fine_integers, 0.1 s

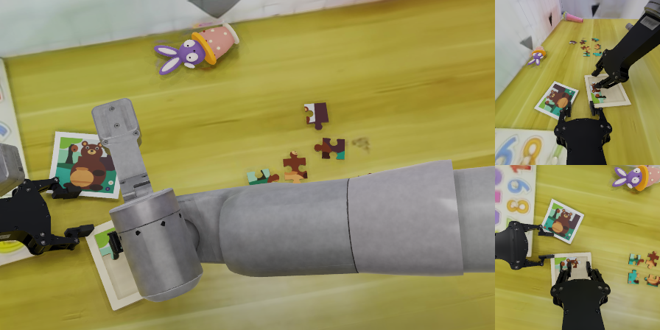R 437 116 31, 41 10 -91, 20 -98 -1, 36. L 476 203 20, 17 -81 -57, -98 -20 -1, 46. Camera 120 54 886, 40 -8 -91, -19 -98 0
43654,11613,3097,-29984,-3037,-6663,3642,47550,20307,1955,18219,-14974,9683,4638

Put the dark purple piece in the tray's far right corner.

45987,6880,3600,-30222,-2051,-6717,3597,47549,20293,1978,18211,-14996,9684,4488
